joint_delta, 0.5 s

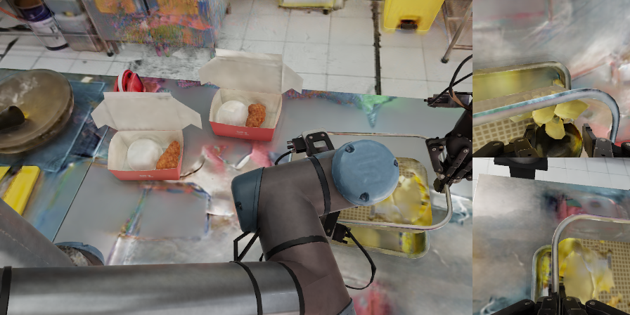R joints 76 -83 105 -91 -84 -13, 438 -248 173, -32 18 -93, 5 98 18, 4. L joints 24 -84 120 -127 -67 -57, 408 -18 129, 37 16 -92, 10 97 21, 56. Camera 71 5 769, 52 19 -83, 20 -97 -9

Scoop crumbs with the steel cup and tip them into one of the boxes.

R524678270791469562496 L617550319719287647460
